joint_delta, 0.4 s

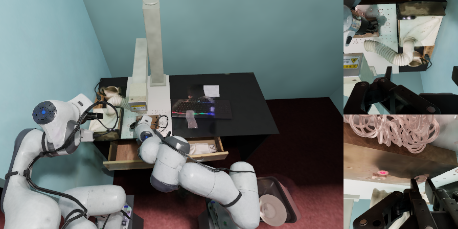R joints 79 60 -35 -108 18 200 29, 566 205 36, 72 27 -64, -36 93 -2, 17. L joints 1 -64 7 -159 6 127 4, 354 360 425, 52 3 -85, 1 100 4, 88. Camera -139 -8 1150, 56 -2 -83, -4 -100 0

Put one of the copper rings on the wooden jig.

R501501500508514492499483
